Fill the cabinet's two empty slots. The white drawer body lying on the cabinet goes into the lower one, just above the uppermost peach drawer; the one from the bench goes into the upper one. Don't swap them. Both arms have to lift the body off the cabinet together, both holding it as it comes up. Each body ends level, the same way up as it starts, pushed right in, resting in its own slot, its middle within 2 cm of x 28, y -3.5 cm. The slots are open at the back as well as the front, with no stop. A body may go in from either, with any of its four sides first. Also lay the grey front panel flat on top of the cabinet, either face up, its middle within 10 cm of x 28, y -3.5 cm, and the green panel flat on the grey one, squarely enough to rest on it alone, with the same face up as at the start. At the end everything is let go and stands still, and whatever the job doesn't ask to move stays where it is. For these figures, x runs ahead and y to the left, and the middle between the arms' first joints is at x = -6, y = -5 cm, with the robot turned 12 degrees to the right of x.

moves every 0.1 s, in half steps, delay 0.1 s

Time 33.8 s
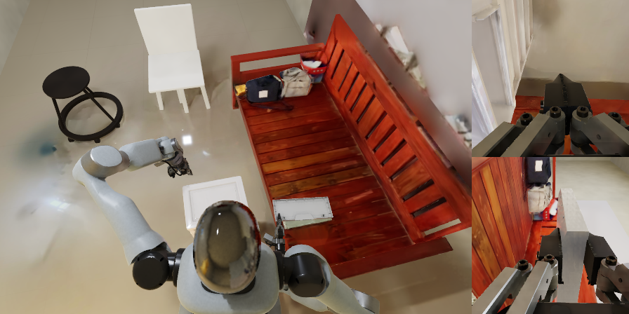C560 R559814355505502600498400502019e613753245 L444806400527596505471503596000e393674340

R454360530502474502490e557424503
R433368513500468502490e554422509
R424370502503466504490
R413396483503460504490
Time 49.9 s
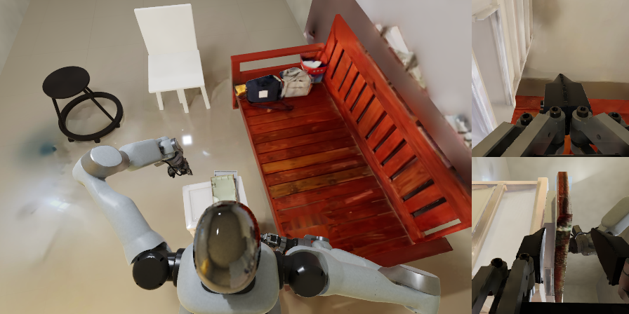C560 R516777317403501524499400499045e636710259 L444806400526596505471503596000e393674340

hold
hold
hold
hold
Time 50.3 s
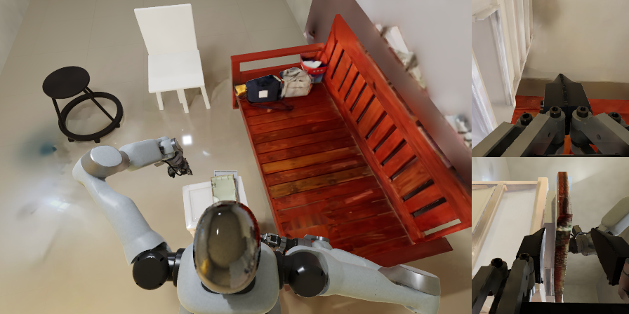C560 R516777317403501524499400499045e636710259 L444806400526596505471503596000e393674340

hold
hold
hold
hold
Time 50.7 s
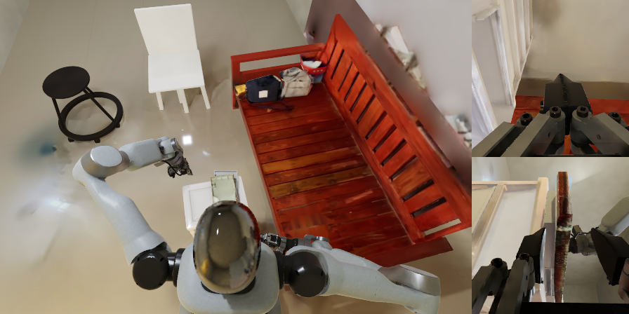C560 R516777317403501524499400499045e636710259 L444806400526596505471503596000e393674340

done
